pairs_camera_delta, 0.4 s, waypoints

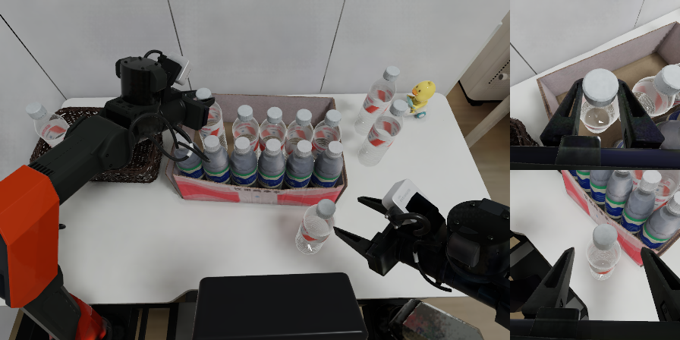R 157 74 482, -62 -28 73, 70 -62 35, 65. L -106 -152 627, 47 -43 77, 85 46 -26, 32. Camera 708, 0 -49 -87

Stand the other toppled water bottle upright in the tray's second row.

R: position x=+0 y=+0 z=+0 grip=+1 | L: position x=+4 y=-8 z=-18 rotation rx=+3.4 ry=+1.6 rz=-0.8 grip=-32
